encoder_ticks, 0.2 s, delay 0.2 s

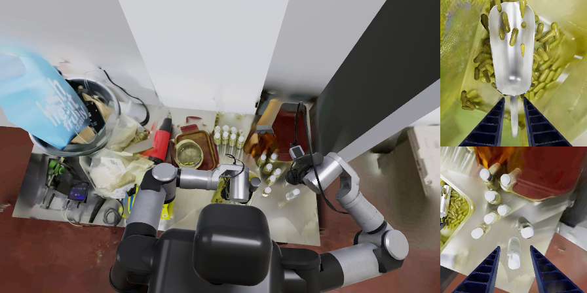R joints -32 -71 16 -125 -73 92 -67, 342 -279 192, 23 11 -97, 42 -91 0, 46. L joints -70 15 -75 -88 61 84 -8, 257 -57 30, 1 0 -100, 16 -99 0, 30. Camera 72 4 1293, 31 2 -95, 9 -100 1
1685,1238,2234,631,1212,3094,1291,46,1257,2220,1191,1049,2746,3008,1960,30

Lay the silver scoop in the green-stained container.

1685,1238,2234,631,1212,3094,1291,47,1249,2227,1201,1031,2756,3024,1952,33
